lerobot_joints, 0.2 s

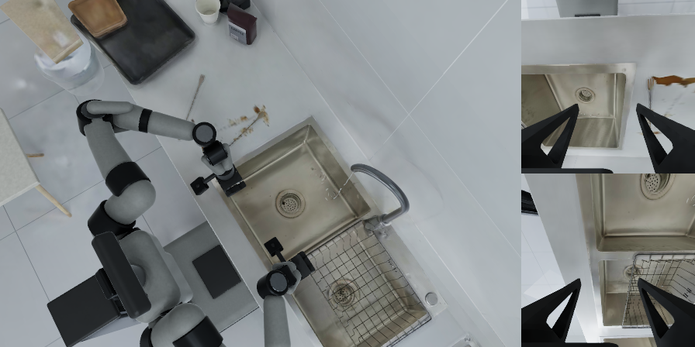R joints -54 72 -74 -141 -7 58 -57, 313 -178 253, 2 0 -100, 100 1 2, 89. L joints -26 79 -33 -139 -35 -46 -75, 308 173 266, 3 -2 -100, 0 100 -2, 89. Camera 223 -163 1567, 14 22 -97, 85 -53 0
{"right_j1.pos": -53.6, "right_j2.pos": 72.3, "right_j3.pos": -73.7, "right_j4.pos": -140.7, "right_j5.pos": -7.0, "right_j6.pos": 57.6, "right_j7.pos": -57.4, "right_grip.pos": 99, "left_j1.pos": -26.5, "left_j2.pos": 79.1, "left_j3.pos": -33.5, "left_j4.pos": -138.7, "left_j5.pos": -35.3, "left_j6.pos": -45.5, "left_j7.pos": -74.8, "left_grip.pos": 99}

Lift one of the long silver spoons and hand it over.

{"right_j1.pos": -53.8, "right_j2.pos": 71.9, "right_j3.pos": -73.5, "right_j4.pos": -140.5, "right_j5.pos": -6.9, "right_j6.pos": 57.8, "right_j7.pos": -57.8, "right_grip.pos": 99, "left_j1.pos": -23.3, "left_j2.pos": 83.7, "left_j3.pos": -31.5, "left_j4.pos": -138.2, "left_j5.pos": -41.3, "left_j6.pos": -43.6, "left_j7.pos": -67.8, "left_grip.pos": 71}
